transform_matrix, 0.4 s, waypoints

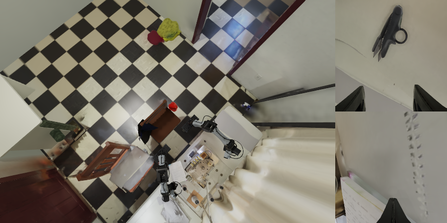R 332 -343 25, 43 55 -72, -23 -70 -67, 0. L 460 276 142, 35 9 -93, -84 -41 -36, 48. Camera 7 -146 1779, -16 16 -97, 71 70 0
right matrix: 0.872 -0.228 0.433 0.332 -0.455 -0.702 0.547 -0.343 0.179 -0.675 -0.716 0.025; gripper: 0.000
left matrix: 0.417 -0.838 0.351 0.460 -0.906 -0.412 0.094 0.276 0.065 -0.358 -0.932 0.142; gripper: 0.048

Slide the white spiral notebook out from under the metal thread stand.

right matrix: 0.881 -0.244 0.405 0.292 -0.445 -0.716 0.538 -0.339 0.158 -0.654 -0.739 0.023
left matrix: 0.654 -0.574 0.494 0.427 -0.704 -0.700 0.119 0.258 0.278 -0.425 -0.862 0.201; gripper: 0.049
